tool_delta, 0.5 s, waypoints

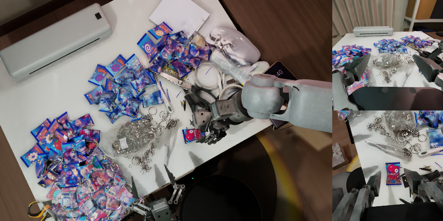R 84 1156 199, -45 88 -13, -27 1 96, 52. L -46 1067 79, -33 27 90, 94 -1 34, 88. Camera 1214, 0 98 22, 100 0 0

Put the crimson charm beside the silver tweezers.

R475501546499500499499
